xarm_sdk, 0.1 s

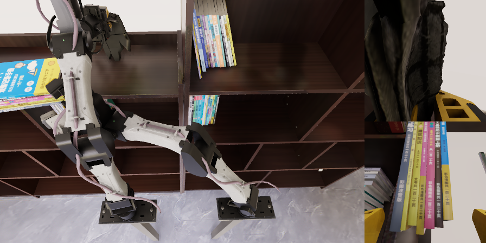R 286 405 40, 53 84 -4, 2 4 100, 94. L 501 250 184, 95 -20 -23, 24 1 97, 10. Camera -166 19 549, 56 -1 -83, -3 -100 0
right.set_servo_cartesian([286.5, 404.6, 40.3, 92.2, 0.4, 147.7])
right.set_gripper_position(850)
left.set_servo_cartesian([501.3, 249.8, 184.5, 103.3, 3.6, 78.8])
left.set_gripper_position(93)

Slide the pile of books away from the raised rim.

right.set_servo_cartesian([288.7, 376.4, 39.9, 91.9, 0.4, 148.3])
left.set_servo_cartesian([501.3, 249.8, 184.4, 103.4, 3.6, 78.8])
left.set_gripper_position(46)
